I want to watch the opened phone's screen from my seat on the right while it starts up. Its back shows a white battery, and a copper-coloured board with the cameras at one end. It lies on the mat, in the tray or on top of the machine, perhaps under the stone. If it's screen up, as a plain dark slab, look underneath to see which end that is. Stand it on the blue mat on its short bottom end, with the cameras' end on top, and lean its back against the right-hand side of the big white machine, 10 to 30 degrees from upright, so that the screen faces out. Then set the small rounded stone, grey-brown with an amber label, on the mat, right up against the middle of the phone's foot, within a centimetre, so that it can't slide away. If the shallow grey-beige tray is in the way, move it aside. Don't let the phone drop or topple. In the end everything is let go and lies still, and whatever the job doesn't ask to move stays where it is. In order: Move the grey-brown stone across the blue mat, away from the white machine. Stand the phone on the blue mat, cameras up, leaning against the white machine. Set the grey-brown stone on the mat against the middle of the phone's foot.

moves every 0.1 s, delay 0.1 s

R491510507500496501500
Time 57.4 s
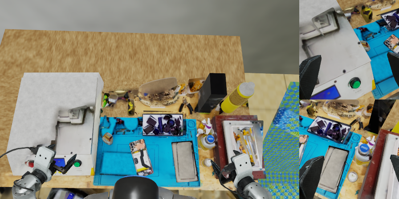C570 R570694269470560574594504535083e578690205 L433698274536560572590497457082e422690207

R483520515501492502500
R475528519501489502500
R482522514500492501500e499505501
R479520513499492501500e500501501
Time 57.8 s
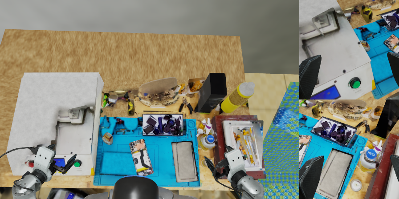C570 R564701274462558572590505544083e578694207 L433698274536560572590497457082e422690207

R475520516500491502500
R469521520501490502500
R476517513500492501500
R475518511499493501500
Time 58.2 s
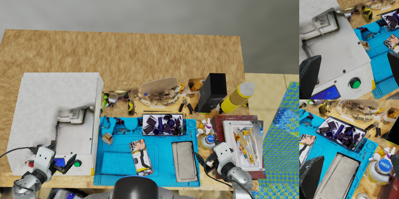C570 R556708279454557568585508551083e578696210 L433698274536560572590497457082e422690207

R472519513500492501500
R466520516500491501500
R474516510499493501500
R473515509499493500500
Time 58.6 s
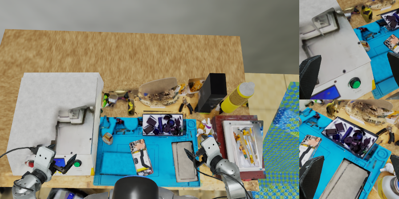C570 R546714284448556564581509558083e579699216 L433698274536560572590497457082e422690207

R469516510499492500500
R462517512500491500500
R472515506498493500500e503499517
R471513505499494500500e502500518
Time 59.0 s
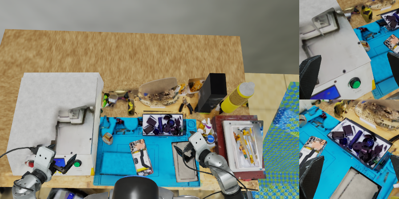C570 R536719288443556559576510564083e580701223 L433698274536560572590497457082e422690207

R467513507499493500500
R460513509500492500500
R471513504498494500500
R471514502498494499500
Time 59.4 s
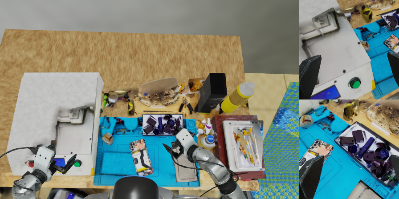C570 R525723291438556555571509570083e578703232 L433698274536560572590497457082e422690207

R467513504498494498500
R460512506499492498500
R473511502499494498500
R472513500498494497500
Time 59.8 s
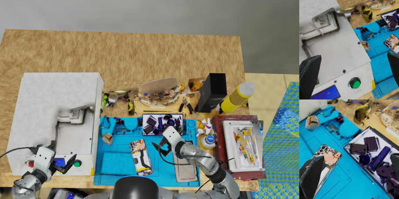C570 R513727292434558548565511575083e573708242 L433698274536560572590497457082e422690207

R468510504500494496500
R460509506500493497500
R473510502499495497500
R474509503500495496500
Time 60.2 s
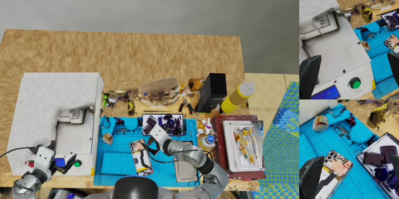C570 R502731293433560543561511579083e566712251 L433698274536560572590497457082e422690207

R468507505501495496500
R459506506501493496500
R472505504501495496500
R473505503501496495500
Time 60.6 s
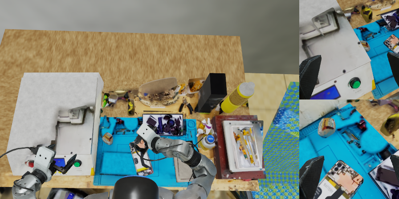C570 R490734294433564538556510582083e556714258 L433698274536560572590497457082e422690207

R468504503501496495500
R459503503501494495500
R472503503502496496500
R473504502502496495500
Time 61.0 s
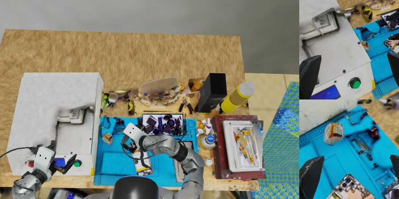C570 R479737295435568535553507585083e546714264 L433698274536560572590497457082e422690207

R467501501502496495500
R461500501502495495500
R471501501501496496500
R478504502502498496500
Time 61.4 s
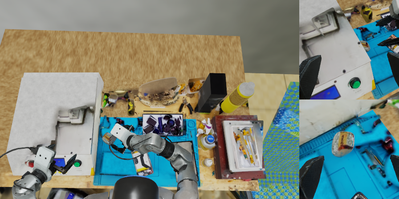C570 R469739295438572532550504586083e536712267 L433698274536560572590497457082e422690207

R479502501502498498500
R479501500503497499500
R483499501503497499500
R485498500503497499500
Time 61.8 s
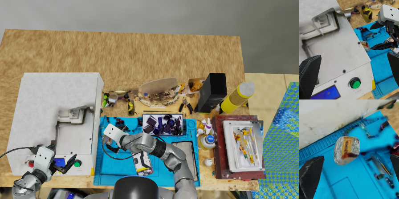C570 R464743295441574531550503587083e531711267 L433698274536560572590497457082e422690207

R486496500503497500500
R487495500503498500500
R487494499502498501500
R487494499502497501500
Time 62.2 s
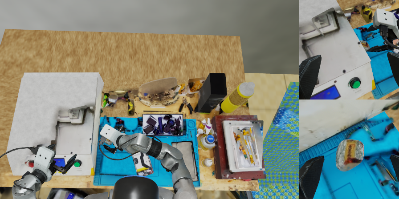C570 R461744294442576531549502587083e528710268 L433698274536560572590497457082e422690207

R488494500503497501500
R489493500503497501500
R491492499503498501500
R492491499503498502500
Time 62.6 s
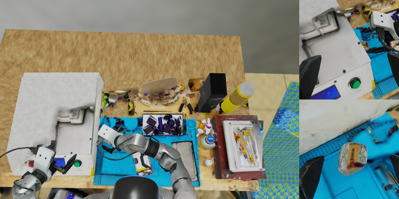C570 R460745294443576530549502587083e526710268 L433698274536560572590497457082e422690207

R493491499503497502500
R494491500503497502500
R494491500503498502500
R495492500
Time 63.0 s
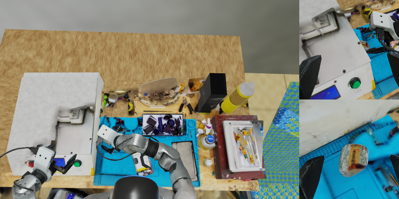C570 R459744294442575531548501588083e526709268 L433698274536560572590497457082e422690207

R496495500
R497496500
R498498500
hold
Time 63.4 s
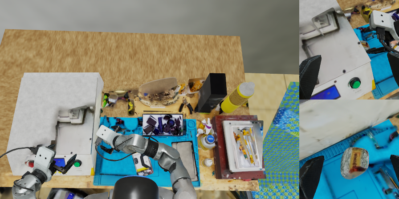C570 R458743294441574531547501588083e525709268 L433698274536560572590497457082e422690207

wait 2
R500510500500501500500
R500520500500503500500
R501527500
R501527499
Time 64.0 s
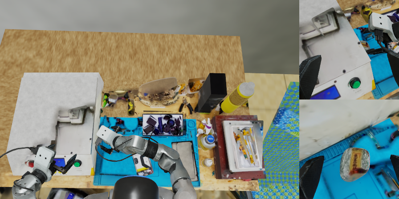C570 R457747294441574533550501587083e525711267 L433698274536560572590497457082e422690207

R501520500
R501516499
R500509498
R501506498
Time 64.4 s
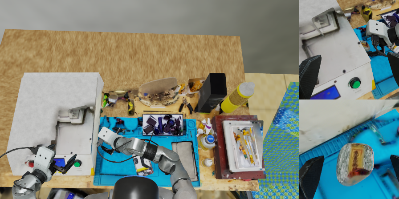C570 R457752295441574534550500587083e525712265 L433698274536560572590497457082e422690207

R501504498499499499460
R501504498499499499460
R502504498499500499460
R501503499499500499460
